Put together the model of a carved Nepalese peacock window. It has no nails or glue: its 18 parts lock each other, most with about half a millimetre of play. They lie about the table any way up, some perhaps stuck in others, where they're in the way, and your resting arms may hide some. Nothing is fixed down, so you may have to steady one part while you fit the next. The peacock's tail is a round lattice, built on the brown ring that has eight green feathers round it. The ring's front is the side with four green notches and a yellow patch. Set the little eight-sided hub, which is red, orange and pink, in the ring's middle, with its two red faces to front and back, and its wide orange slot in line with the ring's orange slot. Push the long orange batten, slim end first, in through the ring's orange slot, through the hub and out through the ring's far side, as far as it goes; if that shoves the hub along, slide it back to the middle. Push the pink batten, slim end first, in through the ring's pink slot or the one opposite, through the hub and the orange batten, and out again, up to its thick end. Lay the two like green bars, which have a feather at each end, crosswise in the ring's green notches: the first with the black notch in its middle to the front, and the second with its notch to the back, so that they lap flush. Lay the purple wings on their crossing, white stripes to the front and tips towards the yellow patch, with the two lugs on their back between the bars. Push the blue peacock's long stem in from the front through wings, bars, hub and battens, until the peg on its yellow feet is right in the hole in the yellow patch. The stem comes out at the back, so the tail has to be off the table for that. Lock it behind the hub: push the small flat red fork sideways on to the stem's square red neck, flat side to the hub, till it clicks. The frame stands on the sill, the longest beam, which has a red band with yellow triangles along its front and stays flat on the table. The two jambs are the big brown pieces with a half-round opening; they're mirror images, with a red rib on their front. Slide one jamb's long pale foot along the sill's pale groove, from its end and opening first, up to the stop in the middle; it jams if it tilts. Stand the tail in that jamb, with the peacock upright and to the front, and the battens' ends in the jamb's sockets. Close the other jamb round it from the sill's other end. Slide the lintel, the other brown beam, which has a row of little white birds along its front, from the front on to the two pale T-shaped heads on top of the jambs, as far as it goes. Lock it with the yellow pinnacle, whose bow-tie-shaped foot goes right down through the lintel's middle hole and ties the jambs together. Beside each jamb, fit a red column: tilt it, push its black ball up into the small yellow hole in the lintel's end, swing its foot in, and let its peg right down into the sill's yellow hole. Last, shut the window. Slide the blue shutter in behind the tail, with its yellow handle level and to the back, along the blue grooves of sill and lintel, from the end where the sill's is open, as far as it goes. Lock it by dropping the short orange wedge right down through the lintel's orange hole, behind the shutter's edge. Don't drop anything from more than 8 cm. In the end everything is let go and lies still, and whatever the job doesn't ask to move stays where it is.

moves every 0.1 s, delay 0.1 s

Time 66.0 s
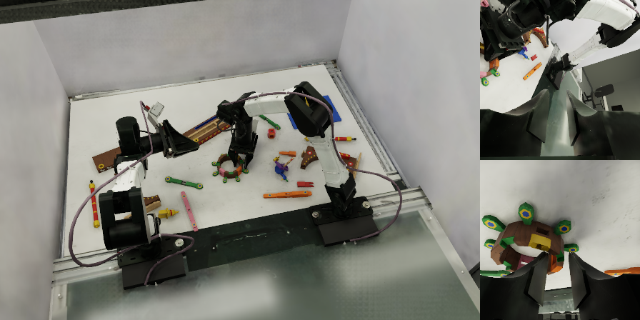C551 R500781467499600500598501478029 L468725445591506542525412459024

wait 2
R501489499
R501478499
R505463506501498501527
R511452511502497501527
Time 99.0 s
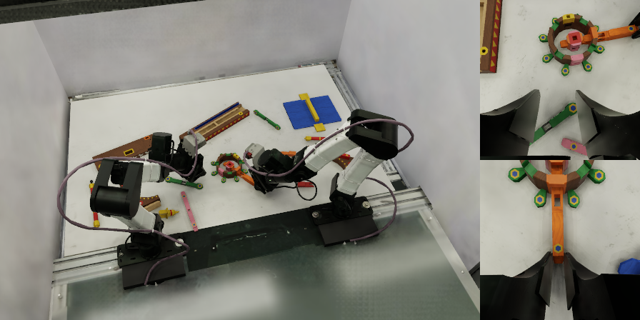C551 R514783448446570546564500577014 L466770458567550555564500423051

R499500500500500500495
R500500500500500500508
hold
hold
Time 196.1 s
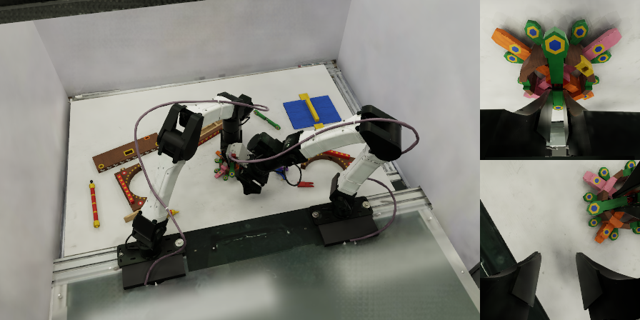C551 R504770438437577514523501597049 L492779467500600500600500501014

hold
L500501500499500500514
L500500500500500500514
L500500500500500500513
L501498501
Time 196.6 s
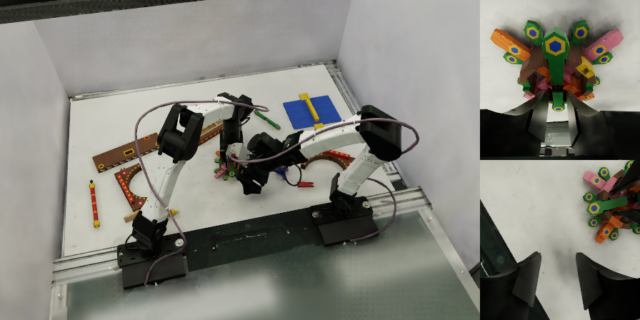C551 R504770438437577514523501597049 L492780467499600499600501501026

L500497502
L500497501
L501497501
L501497501
L501497501
L500497501
L501497501
L501497501
L501497501
L500497501
L500497501
L500497501
L501497501
L501497501
L501497501
L500498501
L500486501
L500475500
L499457505504501499524
L497443508508501499524
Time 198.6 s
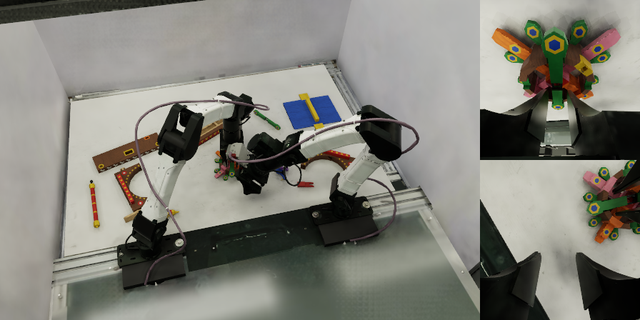C551 R504770438437577514523501597049 L492778468500600500600500501030

L491434525520502498517
L484432541530503499500
R498490506501501501500 L478432554538502501500
R496479512501503502500 L475434565542500502500
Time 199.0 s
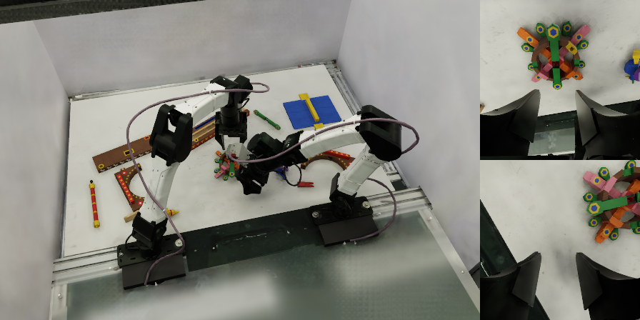C551 R504770438437577514523501597049 L491755475505597523600496497050

R495458525501506505500 L475441563540497503500
R492436539501509509500 L477447556536496503500
R496422554503512514500 L481459543528496504500
R504420559503513515500 L484470533521496503500
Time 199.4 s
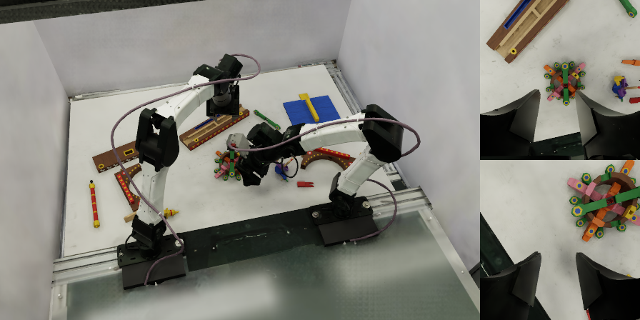C551 R504762446437575518530502595049 L486738488505585552600496496050

R515434564504513514500 L489486523513497503500
R520445568504513512500 L492496517508497502500
R522461573506513511484 L494502513505497502500
R521470576507512511484 L494503511504497502500
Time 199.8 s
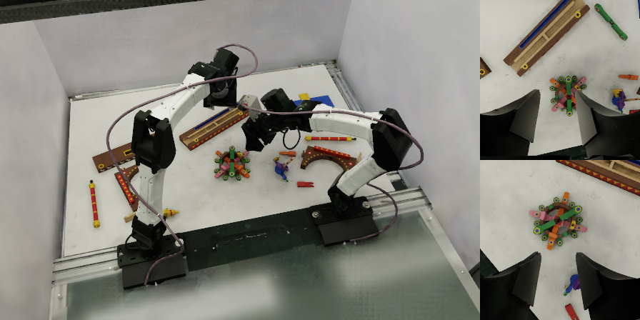C551 R509745467433566533548504588048 L484732492503578562600498497050

R518484579508511511488 L495504510503497501500
R514493583510510511500 L495504510503497501500
R511500585512508511500 L496504508503498501500
R509504585514507510500 L497503506
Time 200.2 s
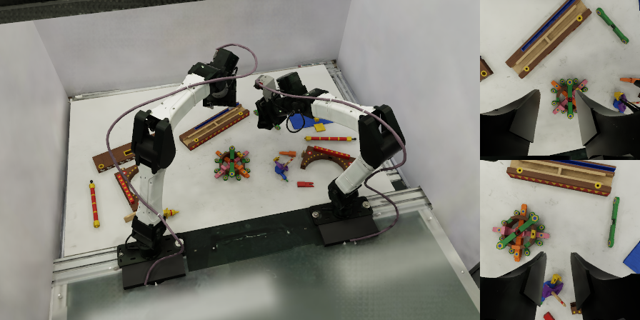C551 R519748493438563546563506577034 L483732494502577564600499498050

R507513583515506509500 L499502504
R505519582515505508500 L500499502
R498525578515504507500
R493530574514503507500
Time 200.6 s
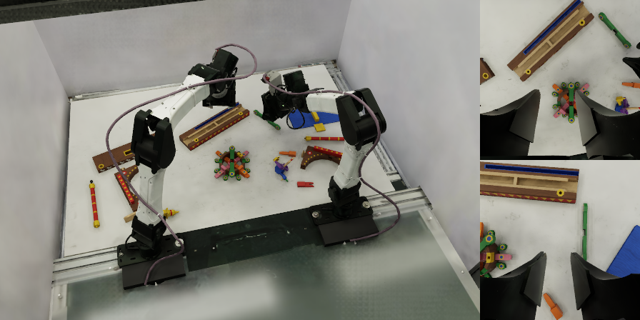C551 R524764513441561553570506571034 L483733495501576565600500499050

R483523566514501506500
R477515559515500507500
R477500549515499506500
R479492540514499506500
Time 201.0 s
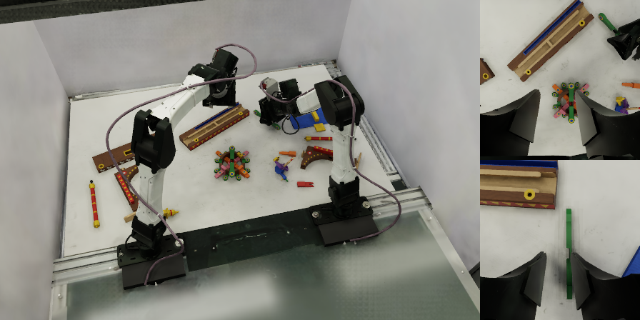C551 R522779525441560555571505570034 L483733495501576565600500499050

R485489527510499505500
R489485521509500504500
R490479518509500504500
R491478517509500504500
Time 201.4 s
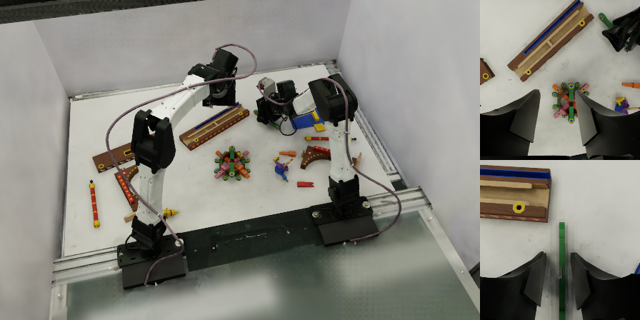C551 R520782530441557557571504570034 L483733495501576565600500499050

R492479516508500504500
R492480515507500503500
R493482513506500503500
R495488508504500502500
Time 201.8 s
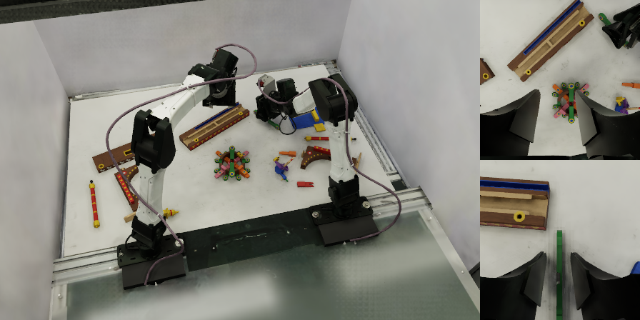C551 R519779532440553559571502571034 L483733495501576565600500499050

R497495503
hold
hold
hold
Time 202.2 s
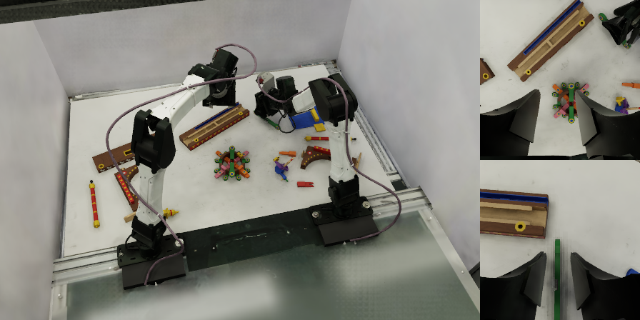C551 R517776534439550561571500571034 L483733495501576565600500499050

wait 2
R498505501
R495509503
R494512504
R494514504
R495513504
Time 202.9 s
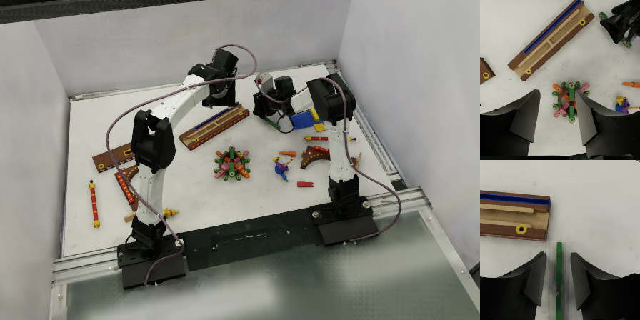C551 R516778535438550560570501571034 L482733495501576565600500499050

R496509505
R496507506
R496508506
R498508505
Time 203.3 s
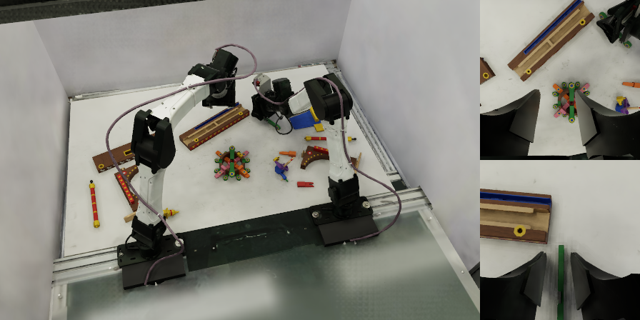C551 R514781535438551560570501572034 L482733495501576565600500499050

R499507504
R501504502
R501502502
R501502502
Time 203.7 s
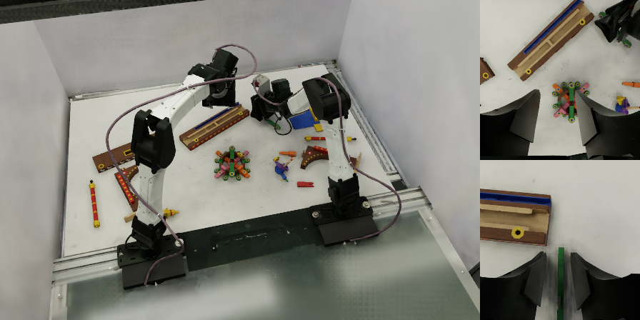C551 R514782536438551560570501572034 L483733495501576565600500499050

R501502502
R501502501
R501502501
hold
R500501500500500500466
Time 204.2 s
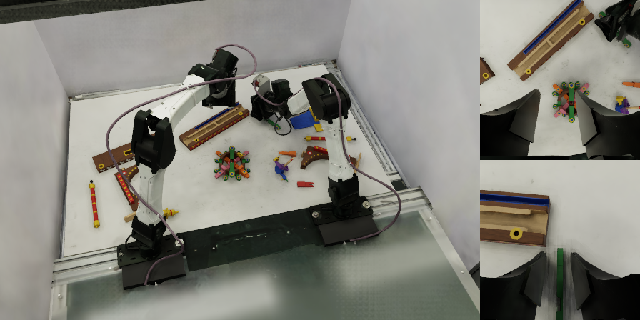C551 R514782536438551560570501571034 L483733495501576565600500499050

R500501500500500500466
R500500500500500500477
R500500500500500500493
R500500500500499500493
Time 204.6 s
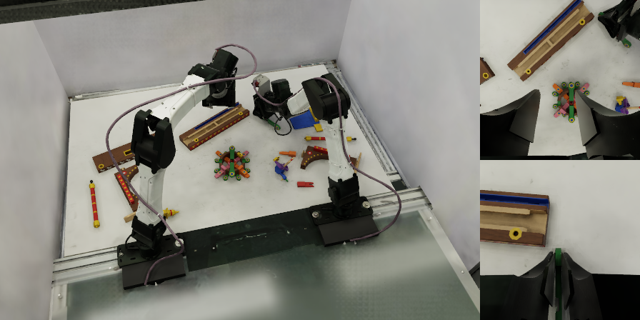C551 R514782537438551560570501571008 L483733495501576565600500499050

R500501500500499500493
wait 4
R500490500
R499479500
R497459498501499500493
R496439496502499501493
R495415489505498501493
R492398484508497501493
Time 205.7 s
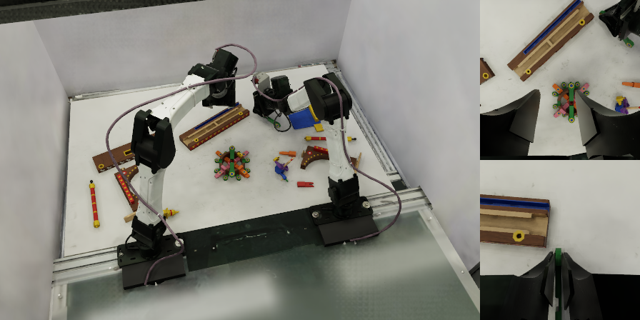C551 R513777537439551560570501571008 L483733495501576565600500499050

R493396474508496500493
R495404465507495498493
R501417456506495496493
R505426450505494494493
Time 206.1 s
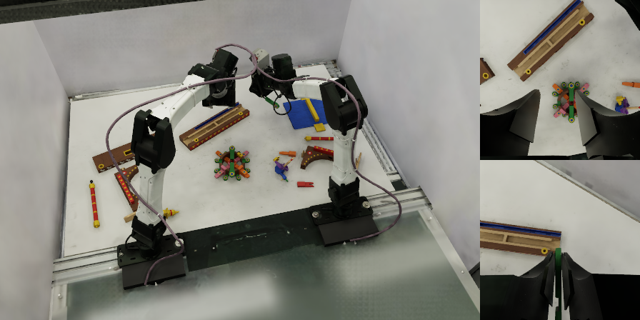C551 R509745532434542562567496574008 L483733495501576565600500499050

R509432444506494493493
R511432440507493493493
R514436434509492493493
R516440431510492493493
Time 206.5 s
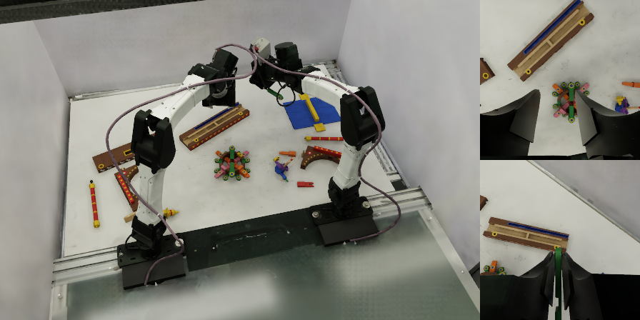C551 R509720515430538560560487579008 L483733495501576565600500499050

R520448426512490492493
R522456424513490490493
R522471419517486488493
R522484416520484486493
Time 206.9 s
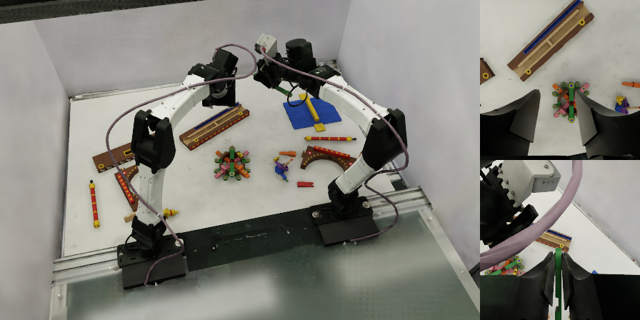C551 R512700492423530557550473582008 L483733495501576565600500499050

R507517424524480482493 L503504496496505500500
R492547436527477479493 L507509493493510500500
R474574459526479478493 L512514484487522499500
R463581478526482480493 L515521476482531499500
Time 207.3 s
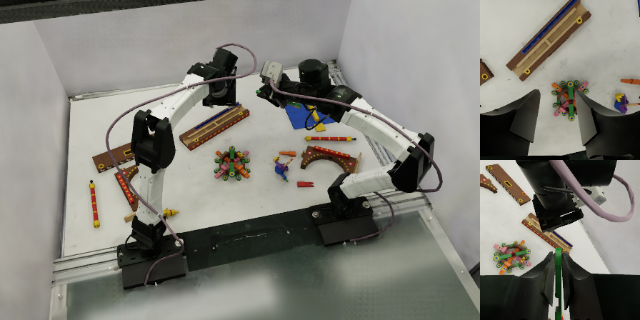C551 R512701469414526545528451582008 L484732494505577563600499494050

R461576489525486486493 L517524467478540497500
R462569491524487491493 L519525461475545495500
R470566488523488495493 L521524456475549490500
R475560485522489498493 L523523453476551486500
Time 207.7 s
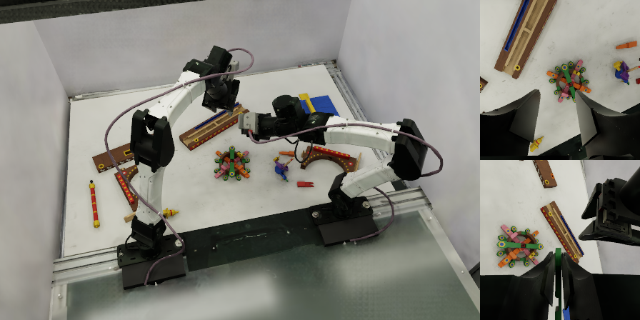C551 R499731462413538533500434576008 L487734488525585546593492463050

R484551484520490500493 L524520451478551480486
R490545484517491501493 L526515451480551475487
R497528489514494502493 L530512454483547470490
R500517492512496503493 L532510457485544466500
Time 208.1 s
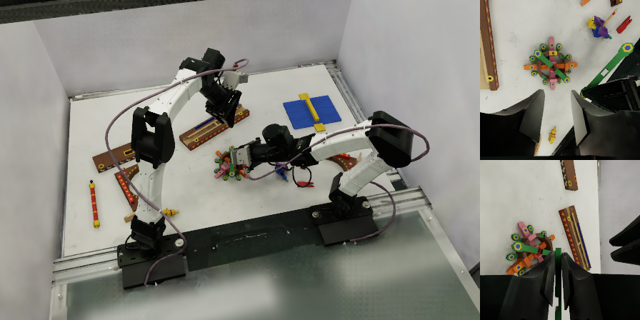C551 R494751455412539526486425565008 L491738477552584514566471431037

R502505496509498504492 L533510462487537466500
R503502499506500503492 L533513465488531467500
R505502500504501501492 L531517469488523473500
R506504500 L529520472488518478500
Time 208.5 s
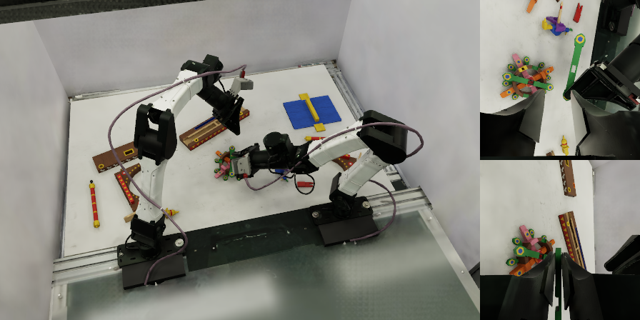C551 R493752454410534526487420559008 L499739470573567488529453417037

R507507499 L530520477490512484500
R507508500 L531521480492509489500
R507508499 L531521480493507492500
R505505500 L530520481493505494500
